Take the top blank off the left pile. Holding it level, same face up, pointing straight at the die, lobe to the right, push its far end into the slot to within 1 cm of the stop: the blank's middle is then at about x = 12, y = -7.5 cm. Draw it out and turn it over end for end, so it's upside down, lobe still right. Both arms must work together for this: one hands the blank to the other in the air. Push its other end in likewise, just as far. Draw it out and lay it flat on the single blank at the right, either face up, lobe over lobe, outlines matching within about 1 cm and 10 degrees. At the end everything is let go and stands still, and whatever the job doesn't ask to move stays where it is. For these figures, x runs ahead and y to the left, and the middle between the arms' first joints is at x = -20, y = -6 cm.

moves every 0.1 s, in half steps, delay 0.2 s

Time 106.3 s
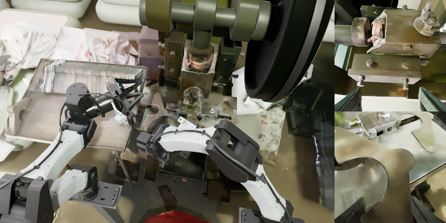C556 R520710364554555563578497437044 L478653375588496547505600499057

R496502518505500506490
R496502518505502506490
R496502518505502506490
R498502518505502506490
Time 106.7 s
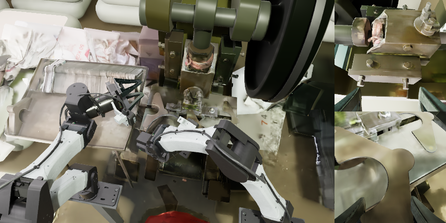C556 R520710364554556563578496438044 L478653375588496547505600499057

R498502518505502506490
R496502518507502507490
R498502518507502507490
R498500518507502507490
R498502518507502507490
R499502516507502507490
R497502508505502506490
R496502502505502506490
R496504498505502508490
R495504492505502508490
R495504490505502508490
R498498482
R498494476
R500494476
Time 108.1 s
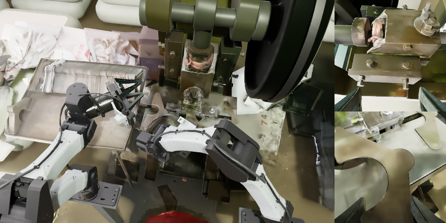C556 R519711365552556564577500437044 L478653375588496547505600499057

R500492478
R500494476
R500492478
R500492478
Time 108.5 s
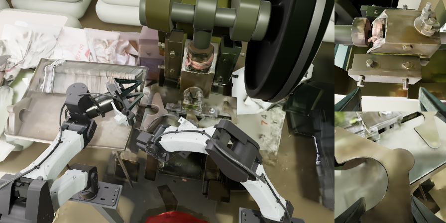C556 R519711365552556564577501436044 L478653375588496547505600499057

R500492478
R502492480
R503492486
R503490494
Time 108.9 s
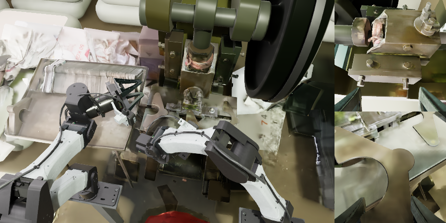C556 R519712362552556564577500437044 L478653375588496547505600499057

R500490500
R500492500
R498496500
hold
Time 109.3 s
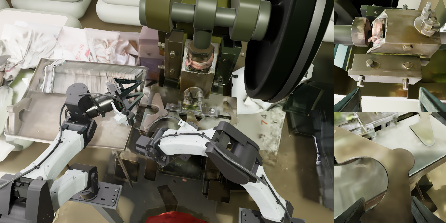C556 R519711362553556564577500437044 L478653375588496547505600499057

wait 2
R498502504
R497502508500500498490
R497502512
R499502516
R498504518
R498504518
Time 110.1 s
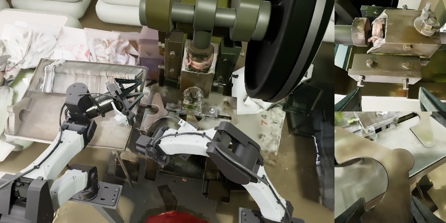C556 R519710362552556565577501437044 L478653375588496547505600499057

R498504522
R496506522
R496506522
R494508522
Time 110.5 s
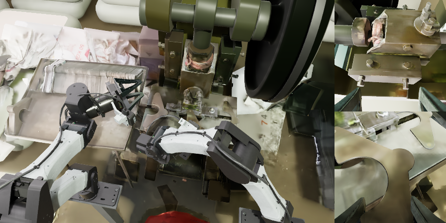C556 R520710363553556564577500436044 L478653375588496547505600499057

R492510521
R492512521
R492512519
R492512517
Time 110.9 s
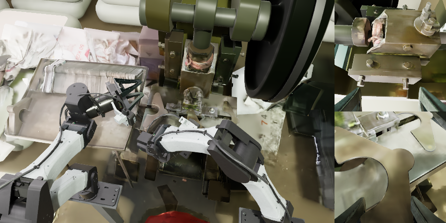C556 R520710364553556564577500436044 L478653375588496547505600499057

R493512515
R493512515
R493512515
R493510515
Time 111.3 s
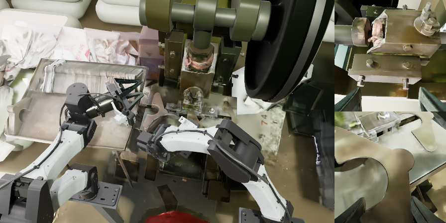C556 R520710364553556564577499437044 L478653375588496547505600499057

R497508514
R499504514
R499502514
R501500506
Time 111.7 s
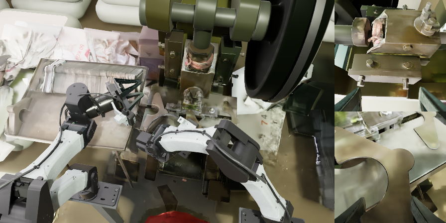C556 R519711365552557564578500437044 L478653375588496547505600499057

R501498494
R499496490
R499496490
R499496490
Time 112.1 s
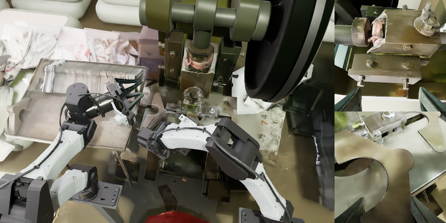C556 R520712367552556564577502436044 L478653375588496547505600499057

R501498490
R503498494
R504498496
R504498498
R504498498
